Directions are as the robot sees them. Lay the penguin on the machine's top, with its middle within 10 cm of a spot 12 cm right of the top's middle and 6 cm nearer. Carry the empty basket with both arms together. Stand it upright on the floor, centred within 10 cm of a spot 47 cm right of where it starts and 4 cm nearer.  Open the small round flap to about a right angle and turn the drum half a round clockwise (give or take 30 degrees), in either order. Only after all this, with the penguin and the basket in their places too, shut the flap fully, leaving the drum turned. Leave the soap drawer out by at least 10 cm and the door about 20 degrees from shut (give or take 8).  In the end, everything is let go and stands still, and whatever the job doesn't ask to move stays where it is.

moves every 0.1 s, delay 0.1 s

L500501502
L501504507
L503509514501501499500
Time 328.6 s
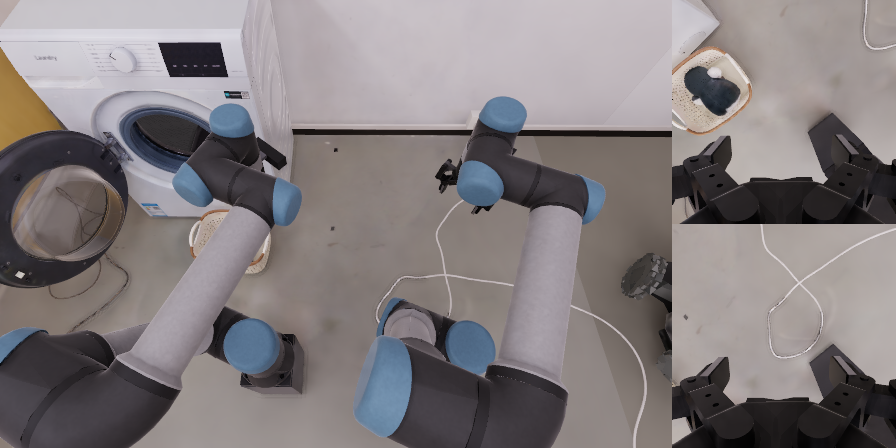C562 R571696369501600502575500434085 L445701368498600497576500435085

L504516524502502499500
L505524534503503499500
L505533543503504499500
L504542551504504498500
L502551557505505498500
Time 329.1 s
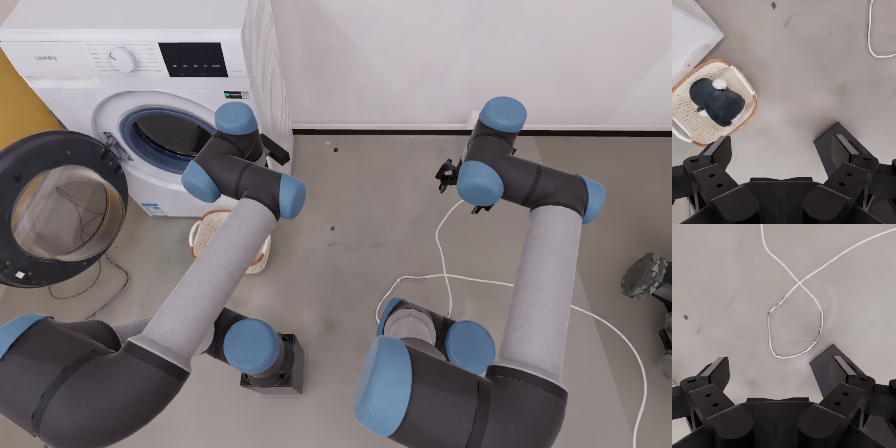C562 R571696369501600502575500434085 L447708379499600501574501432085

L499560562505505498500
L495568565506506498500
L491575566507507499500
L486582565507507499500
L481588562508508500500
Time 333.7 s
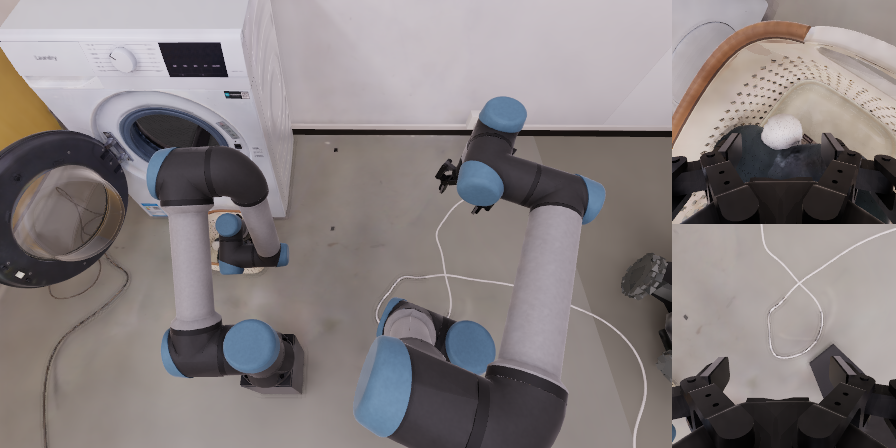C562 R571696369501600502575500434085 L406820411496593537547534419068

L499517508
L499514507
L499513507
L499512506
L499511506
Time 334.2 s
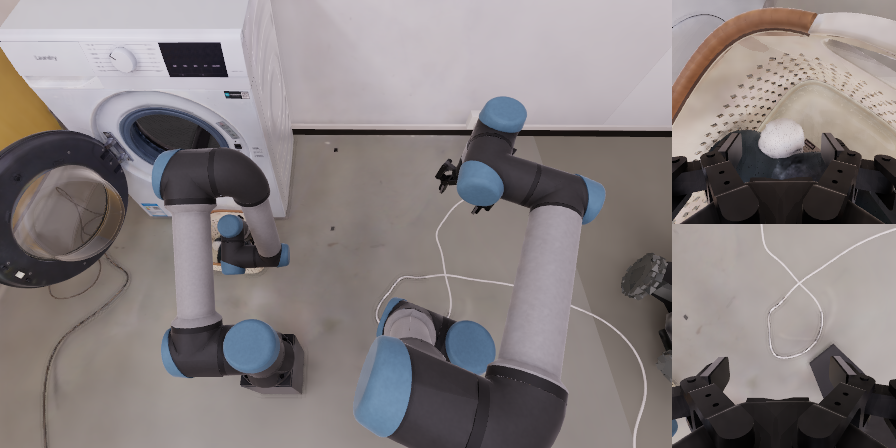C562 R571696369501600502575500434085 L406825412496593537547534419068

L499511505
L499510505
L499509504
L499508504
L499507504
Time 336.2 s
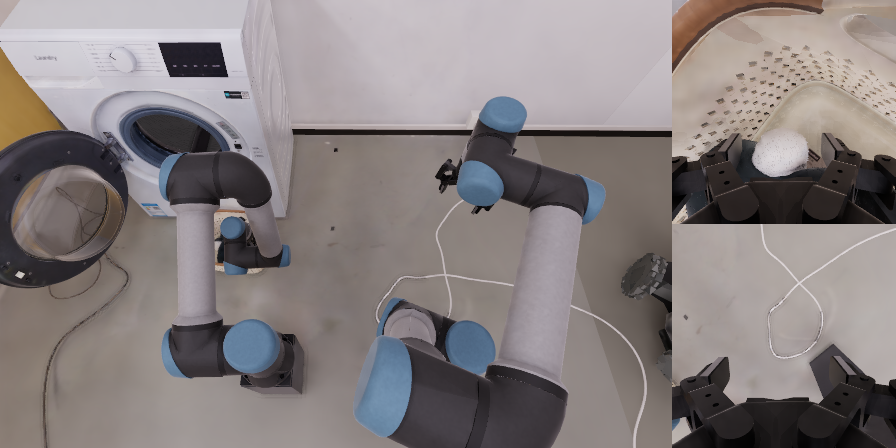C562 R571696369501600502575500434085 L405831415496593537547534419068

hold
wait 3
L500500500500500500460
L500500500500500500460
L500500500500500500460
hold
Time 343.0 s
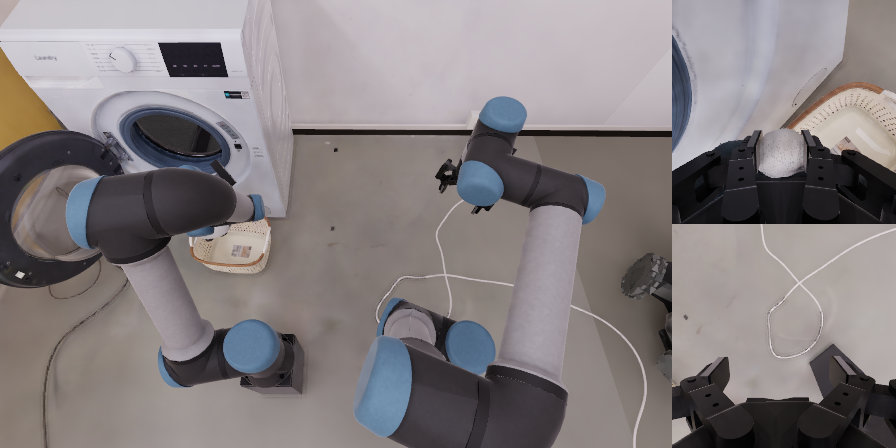C562 R571696369501600502575500434085 L391757423502590544570530435033

L464380485506486489490
L471405485505489491490
L473403479505489491490
L478413477505490492490
L482428479504492494490
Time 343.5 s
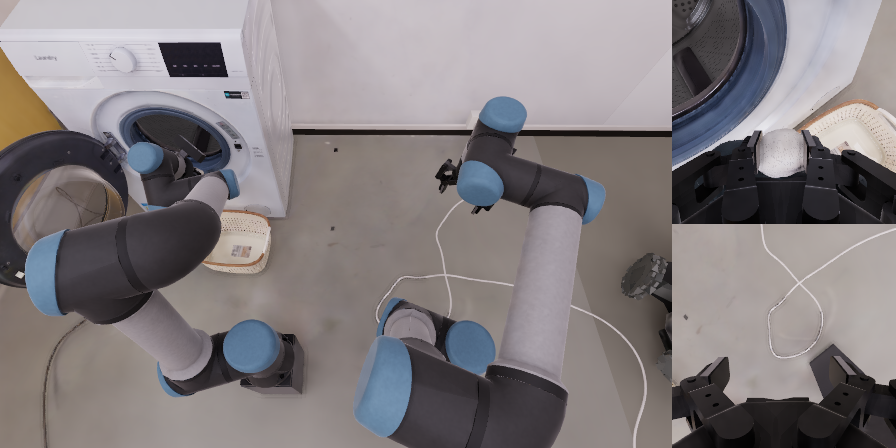C562 R571696369501600502575500434085 L382728418505587549580526446033

L488448484503494496490
L492468490502496497490
L495482495
L497491498
L498495499
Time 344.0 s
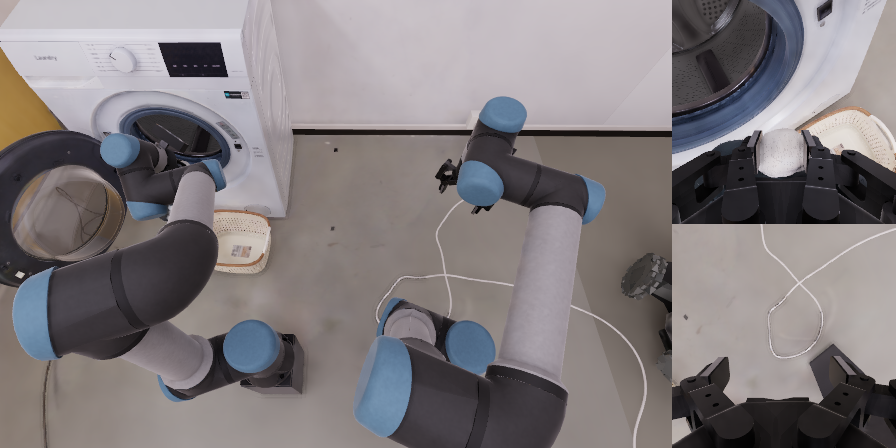C562 R571696369501600502575500434085 L380718415506586551583525449033

L498496500
L498497500
L498498501
hold
hold
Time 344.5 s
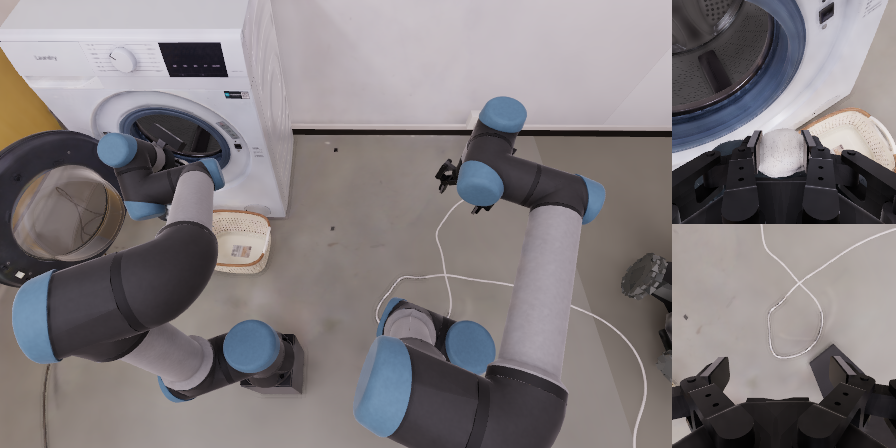C562 R571696369501600502575500434085 L380717415506586551583525450033

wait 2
L501502500
L501502500
L501502500
L501502500
L501502500
L499495502500501502490
L493475508502503505490
L486444515504507510490
L478406521506511516490
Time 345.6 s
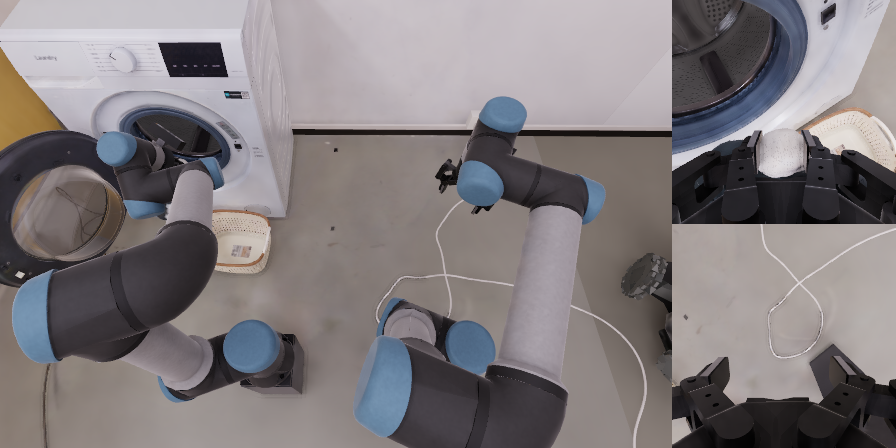C562 R571696369501600502575500434085 L378713417504585552581528448033

L472369521508514521490
L477386515507512518490
L476364507508513521490
L483397501506510516490
L482374492506511520490
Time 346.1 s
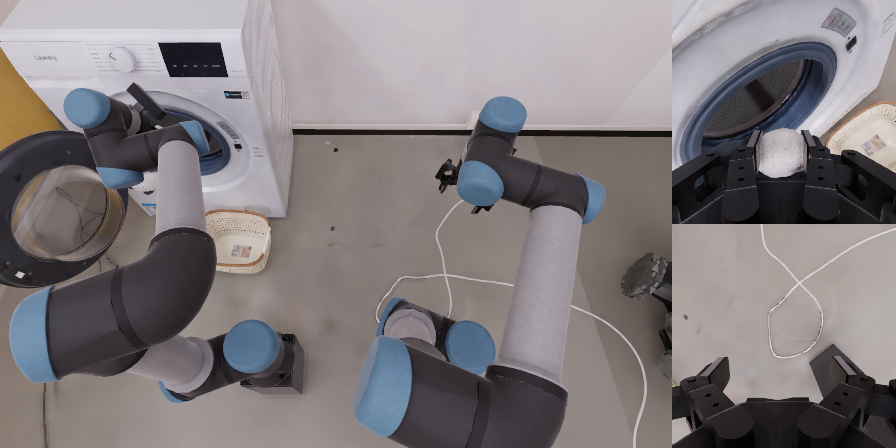C562 R571696369501600502575500434085 L371678421495582558566546441033

L483355481507513523490
L486379481505510519490
L488367470506511521490
L492403474504507515490
L494398467504508516490
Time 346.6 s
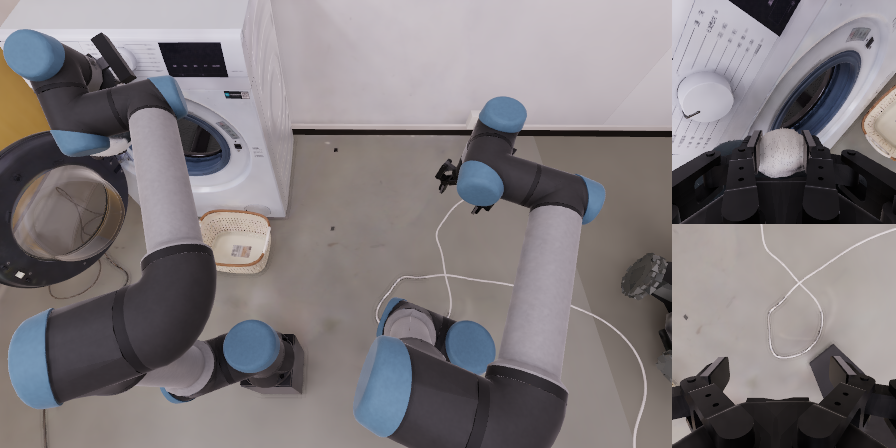C562 R571696369501600502575500434085 L368645417486577562550560437033

L496404464504507516490
L498417466503506514490
L499439473502504510490
L499460481502502506490
L499477488501501504490
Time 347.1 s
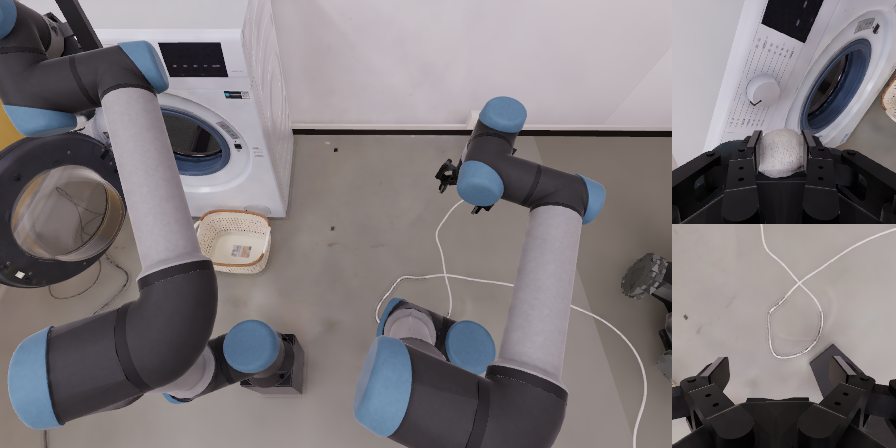C562 R571696369501600502575500434085 L367623409480574565537567435033

L499487492
L499492494
L500494495
L500495496
L500497497
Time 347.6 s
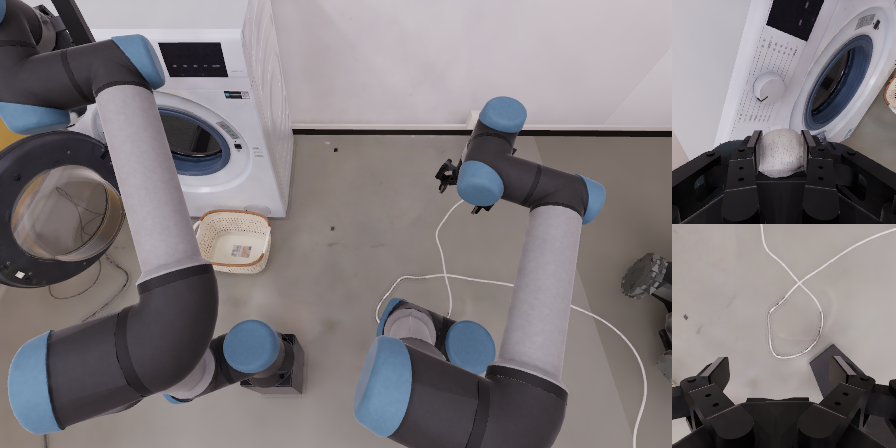C562 R571696369501600502575500434085 L367620407479573565535568436033

L500498499
hold
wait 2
L502499506500502500490
L508494520499506500490
L518487541499513501490
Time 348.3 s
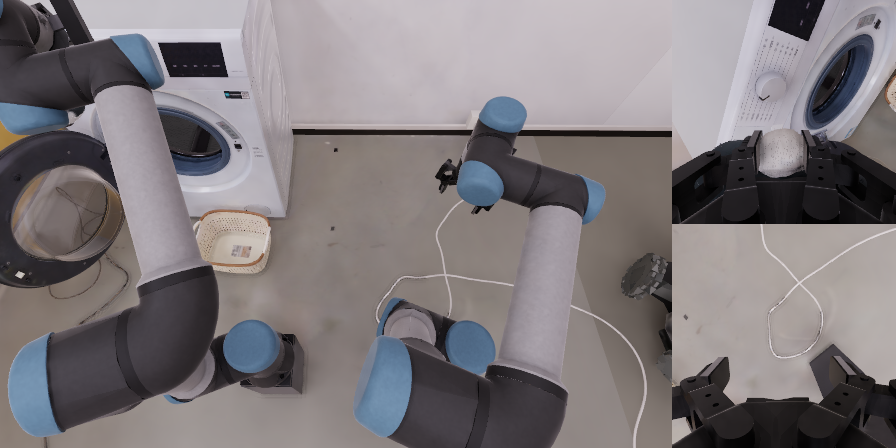C562 R571696369501600502575500434085 L368618408480573566534568435033

L532480565498521502490
L547475588498528504490
L562473606498535505490
L553480587499529504490
L563483592499532504490
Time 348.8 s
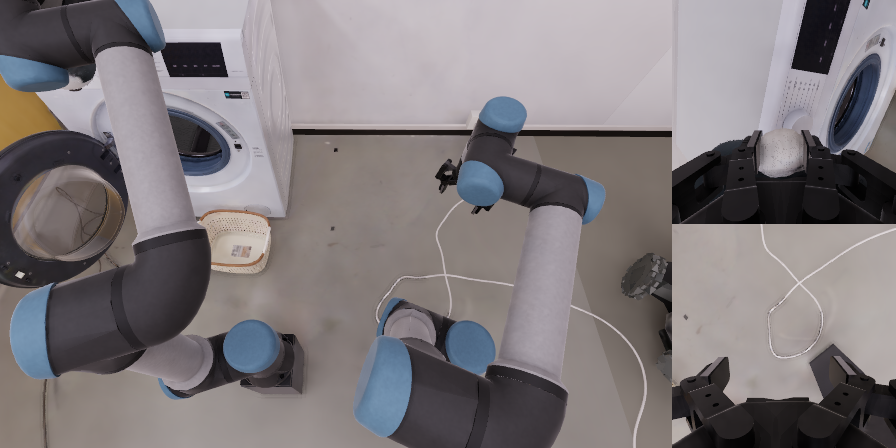C562 R571696369501600502575500434085 L378611430493573568515568428033

L571487594500534504490
L582491598501537505490
L568495578501530504490
L571499573501529504490
L570503565501527503490
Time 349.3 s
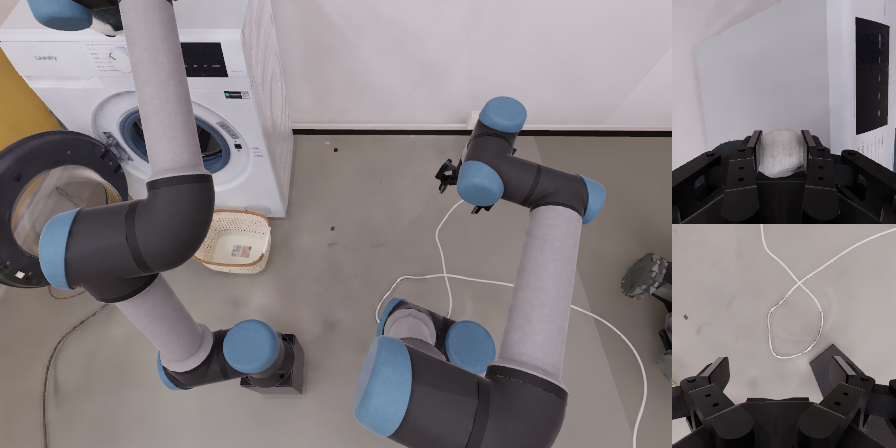C562 R571696369501600502575500434085 L397607456512573567488569428033

L566506557501525503490
L556507546501521502490
L540507531501515502490
L525506520500509501490
L515505511500505500490
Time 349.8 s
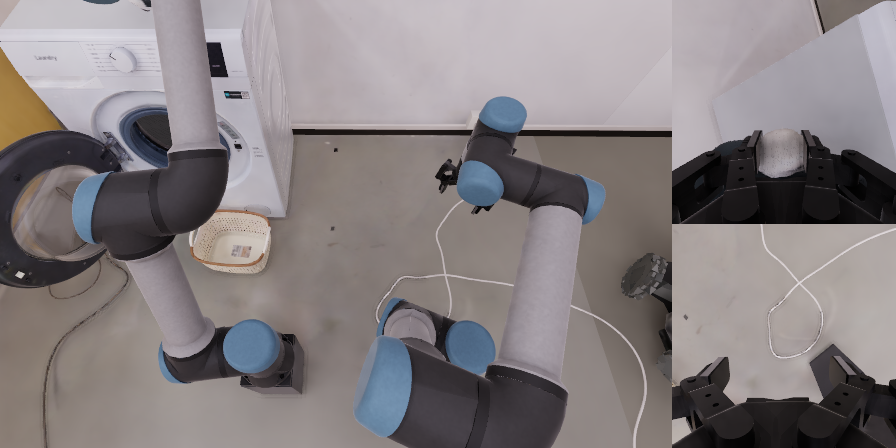C562 R571696369501600502575500434085 L412607469524572565472569433033

L509505507
L506505505
L504504504
L503504503
L502503503
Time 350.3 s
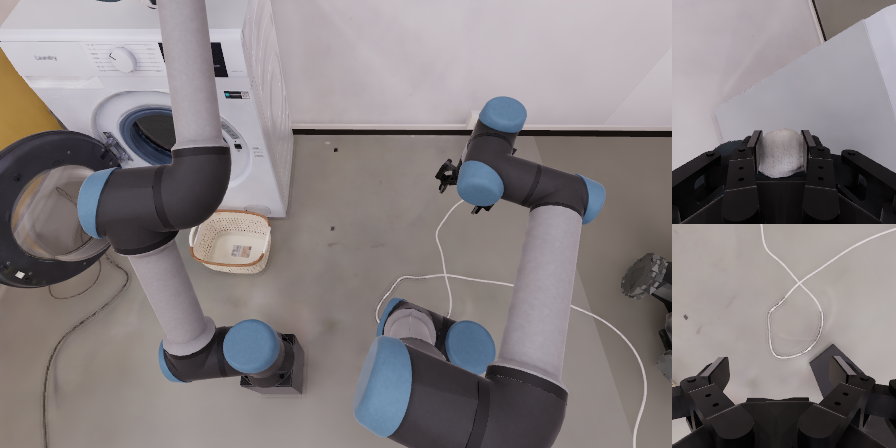C562 R571696369501600502575500434085 L414608471526572564470569434033

L501502501
hold
hold
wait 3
L500500500
L500502501
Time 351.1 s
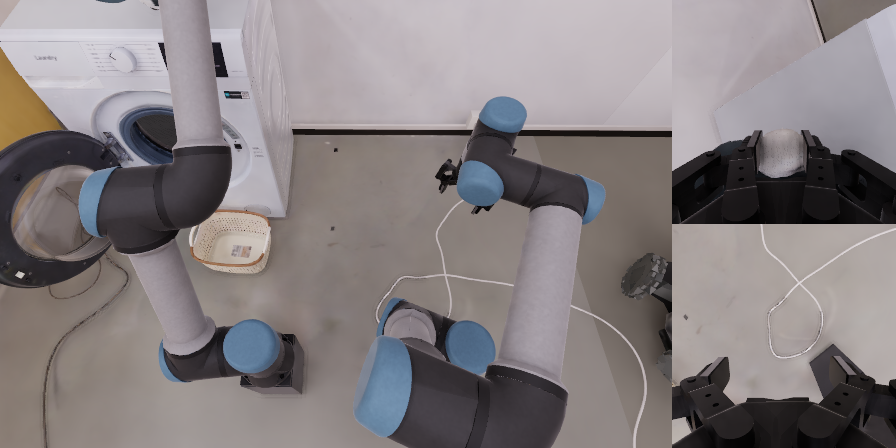C562 R571696369501600502575500434085 L414609472526573564470569434033

L500503501
L500504501
L500504501
L500504501
L500503501
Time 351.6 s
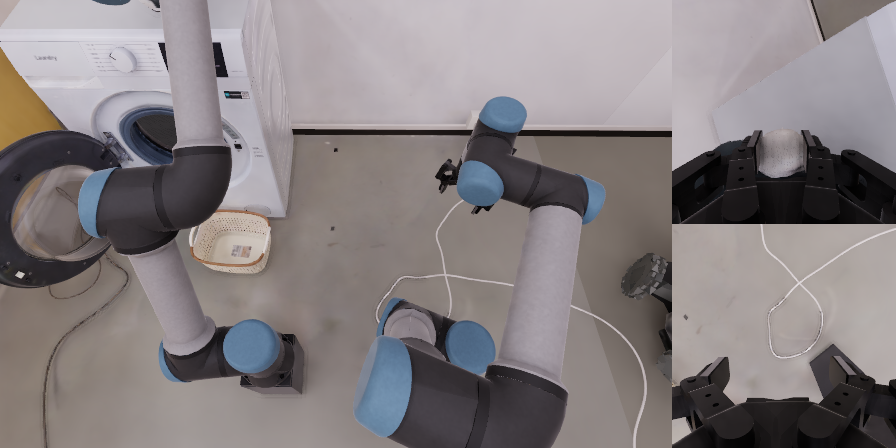C562 R571696369501600502575500434085 L414611472526573564470569434033

L500503501
L500502501
L500502501
hold
L500501500
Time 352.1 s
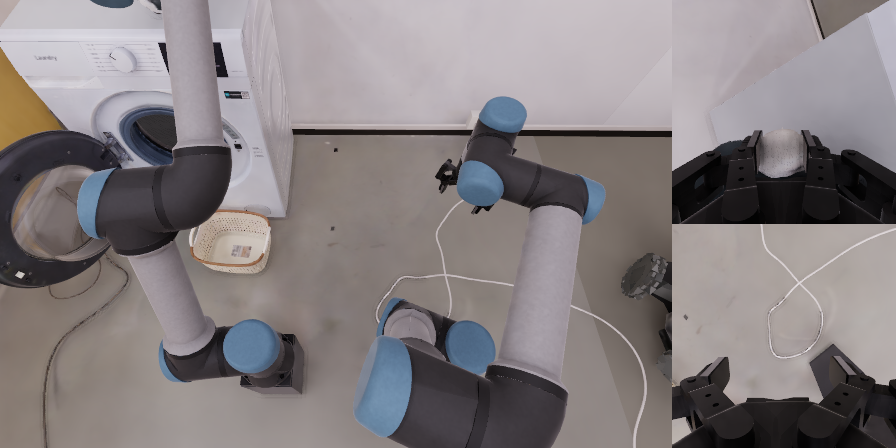C562 R571696369501600502575500434085 L414612473526573564470569434033

L500501500
L500501500
L500501500
L500501500
L500501500
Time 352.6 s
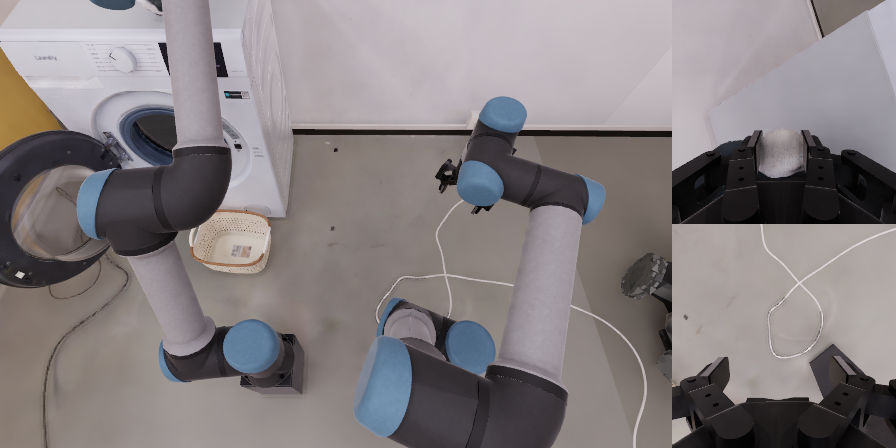C562 R571696369501600502575500434085 L414613474526573564470569434033

L500501500
L500501500
hold
hold
hold
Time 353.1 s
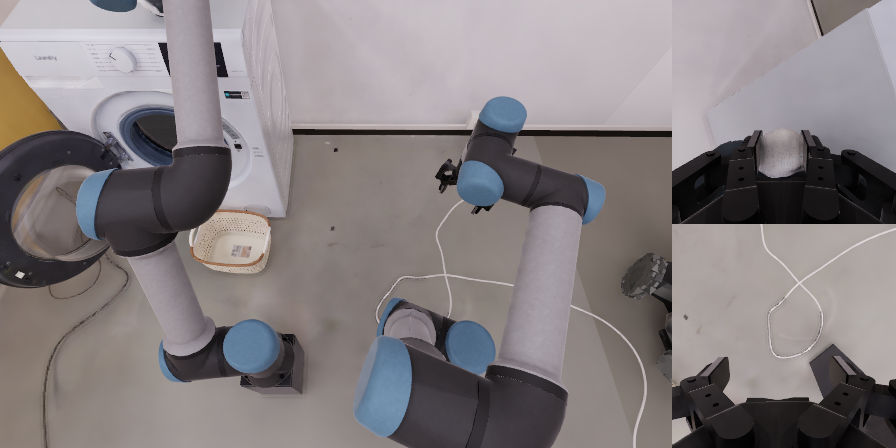C562 R571696369501600502575500434085 L414614474526573564470569434033

L500498499
L500498499
L500498499
hold
hold
L500500500500500500540
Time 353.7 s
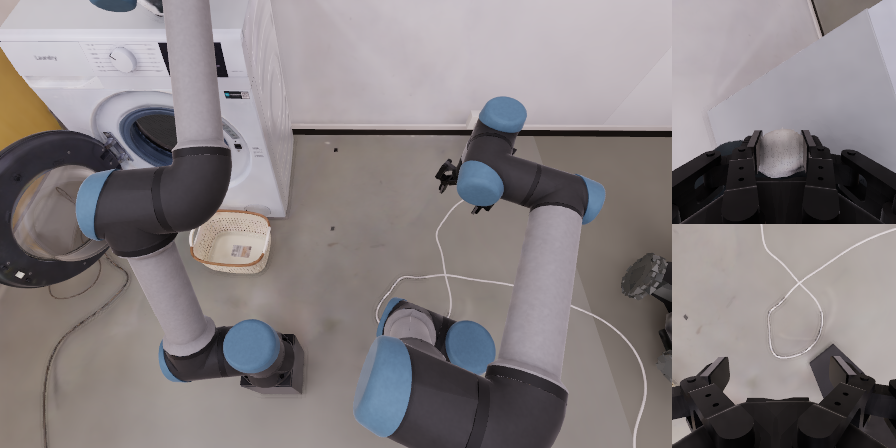C562 R571696369501600502575500434085 L414614474526572564470569434033

L500500500500500500540
L500500500500500500540
L500500500500500500540
L500500500500500500539
L500500501500500500524
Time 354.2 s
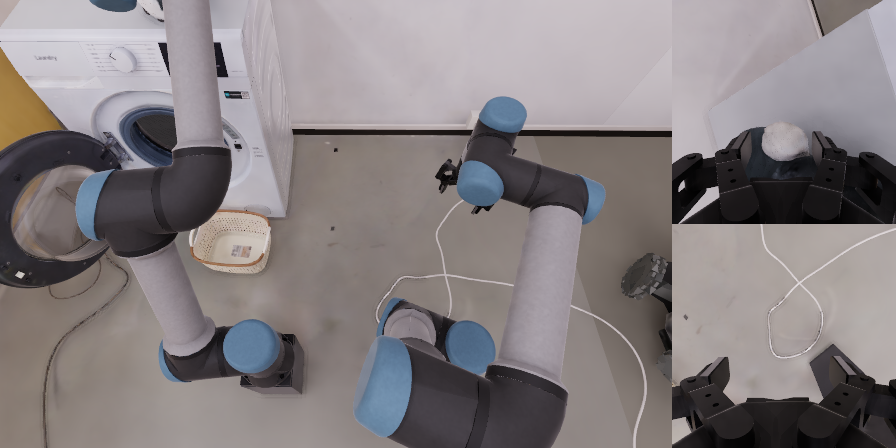C562 R571696369501600502575500434085 L414614474526572564470569434071

L500500501500500500509
hold
hold
hold
L500502501
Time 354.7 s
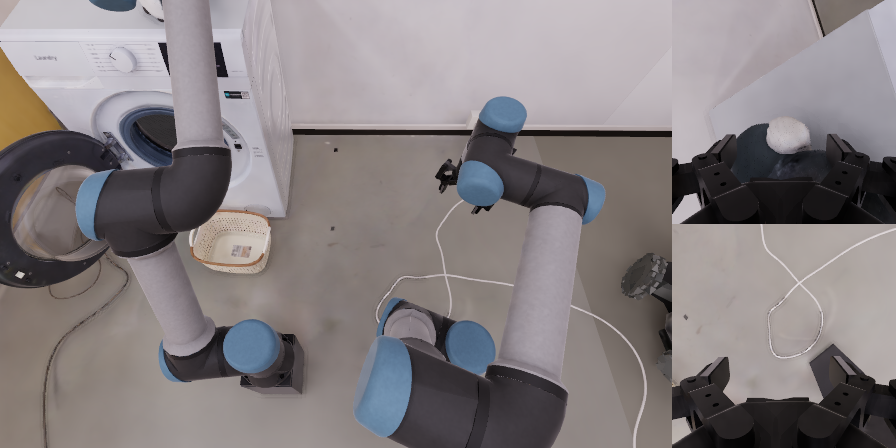C562 R571696369501600502575500434085 L414613474526572564470569434077

L500503501
L500503501
L500503501
L500502501
L500502501
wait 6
L499496496
L497491492
L495487488
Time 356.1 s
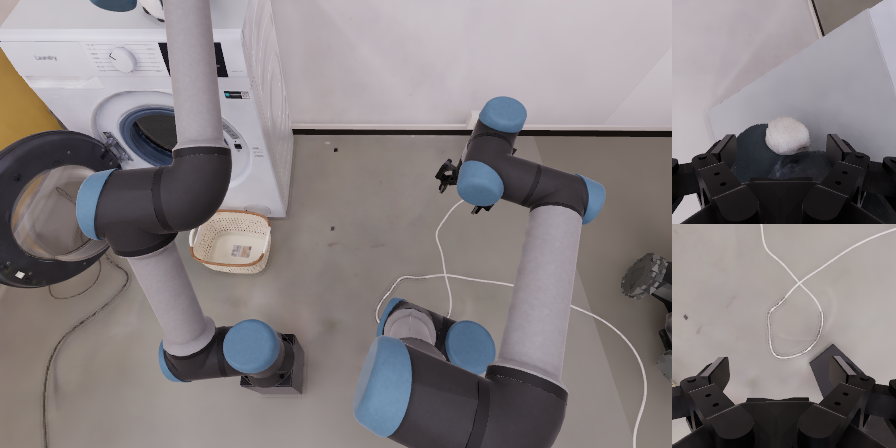C562 R571696369501600502575500434085 L414614474526573564470569434077

L495485488
L494482485
L493479484
L492478482
L492476481
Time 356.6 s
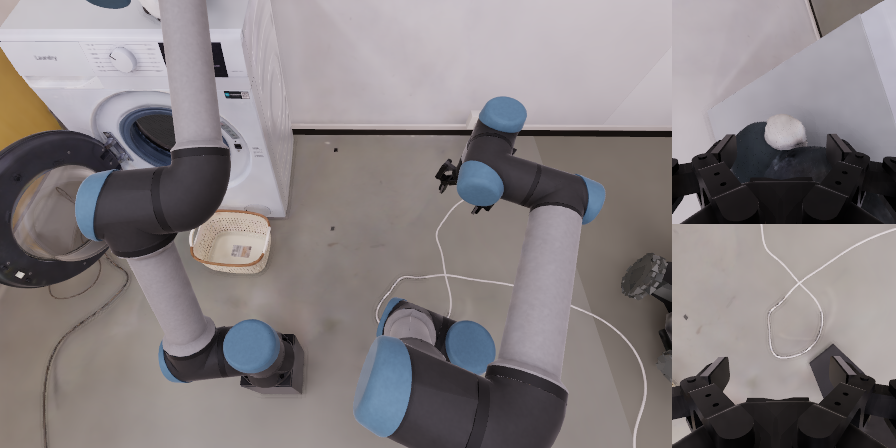C562 R571696369501600502575500434085 L413611471526573563470568433077

L492475480
L492474480
L492475481
L493480485
L495485489
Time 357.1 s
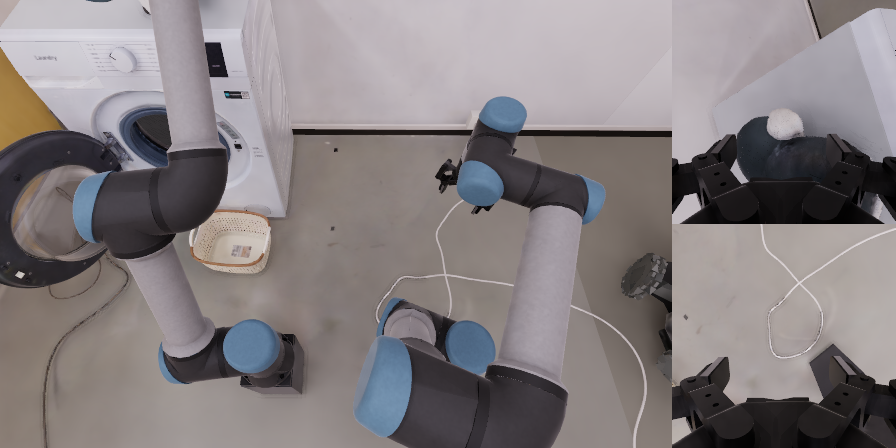C562 R571696369501600502575500434085 L411605466526573563470568433077

L496490493
L497494495
L498495496
L498496497
L499497498
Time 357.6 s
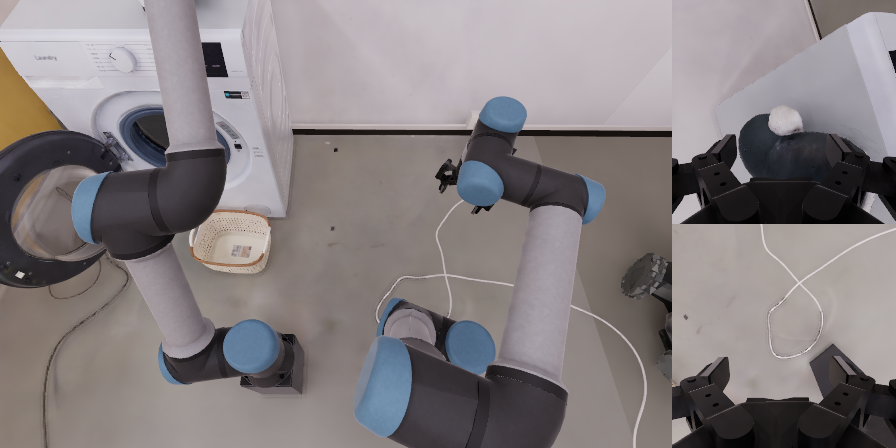C562 R571696369501600502575500434085 L410604465526573564470569433077

L500497498
L500498499
L501498499
hold
hold
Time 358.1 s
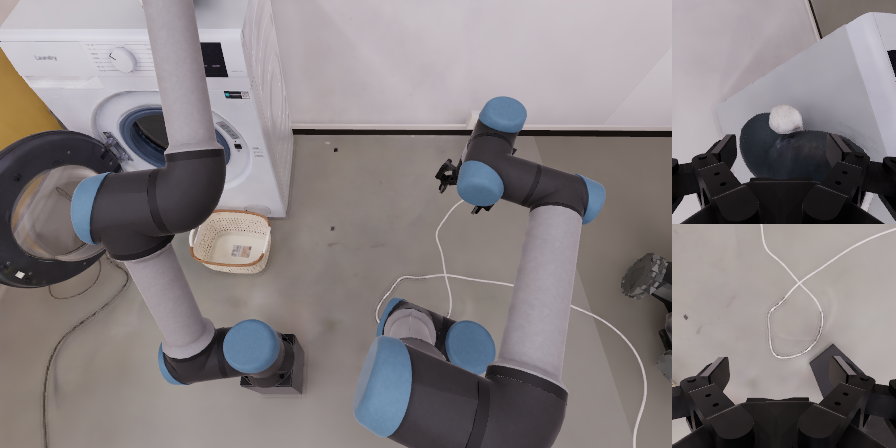C562 R571696369501600502575500434085 L410603464526572564470569434077

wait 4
L497502501500499499500
L488503501500496497500
L474506501501491493500
L455508500502485488500
L437512497503479483500
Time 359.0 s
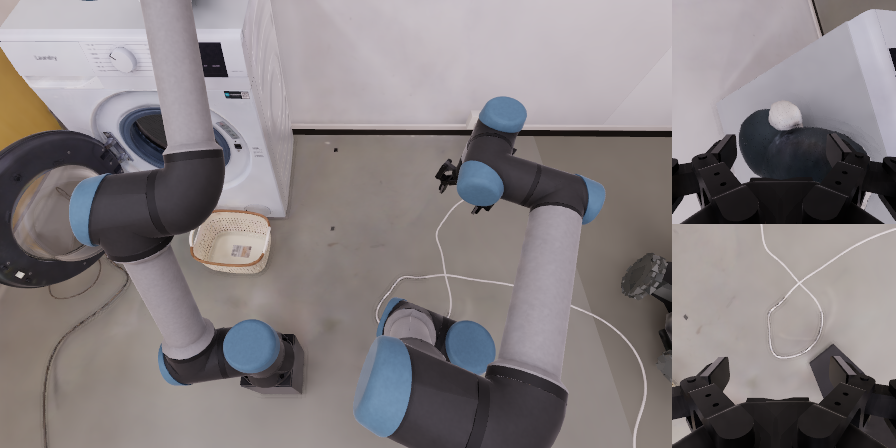C562 R571696369501600502575500434085 L407604464525571566476570433077

L420517491504474478500
L405522482505469474500
L394527471506466470500
L388533458507465467500
L386537444508464465500
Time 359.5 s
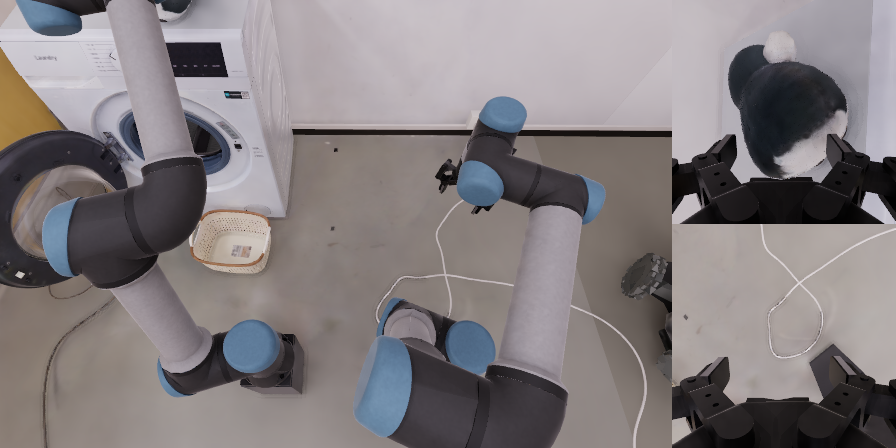C562 R571696369501600502575500434085 L377611458520560578519575437077

L413530452507473473500
L416533442508473473500
L421536433509474473500
L421541420510473471500
L425544410510473470500
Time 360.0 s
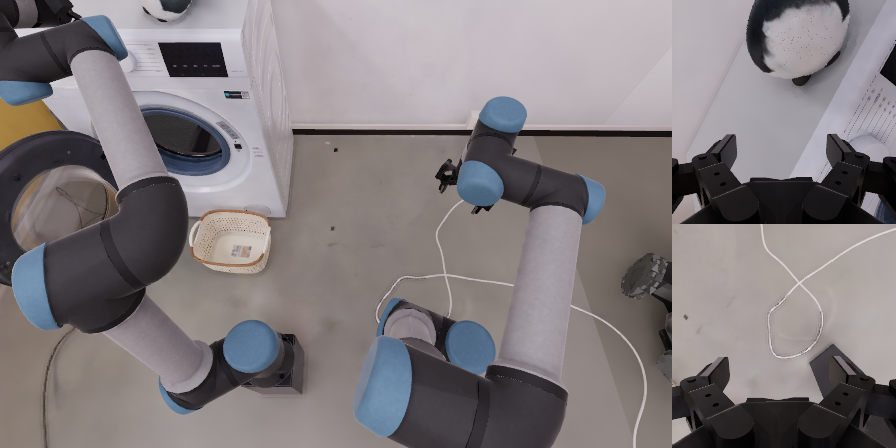C562 R571696369501600502575500434085 L354620442512549587554570453077

L434545406510474471500
L446543408510477473500
L459538415509480477500
L471532428508484481500
L481524446506489486500
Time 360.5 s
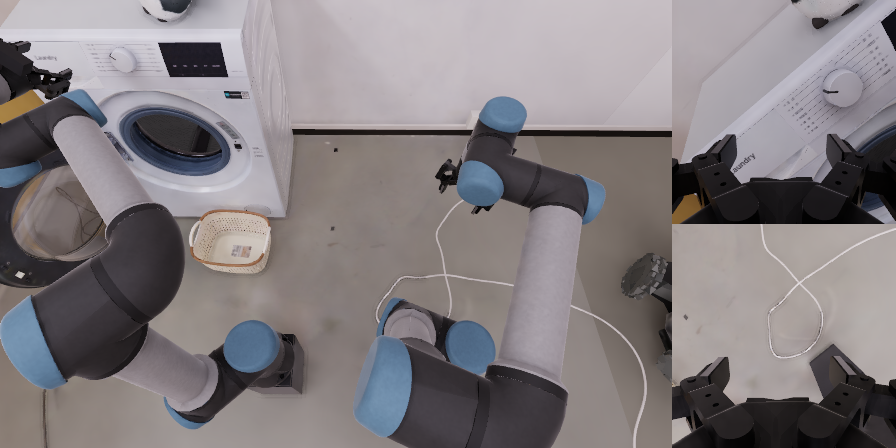C562 R571696369501600502575500434085 L337633414501536593581554478077

L488515464504493491500
L493509479502496495500
L496505489501498497500
L498503494
L499502497
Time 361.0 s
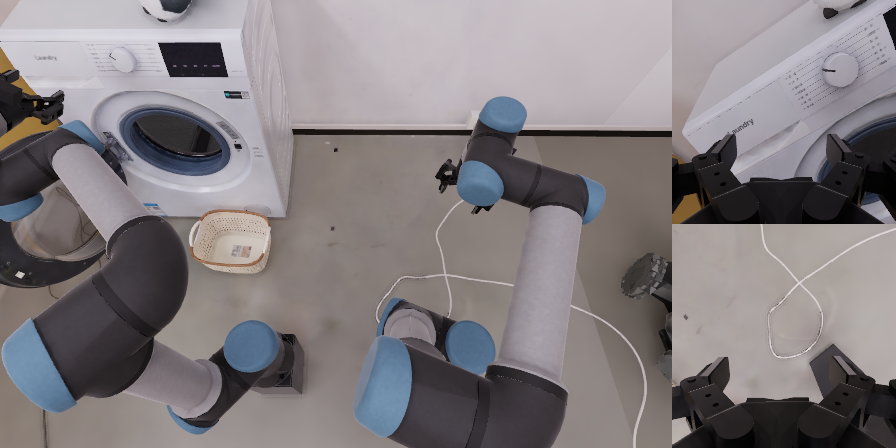C562 R571696369501600502575500434085 L335636407499533594585550484077

L499501498
hold
L498502501
L494506507501497499500
L487512516503494497500
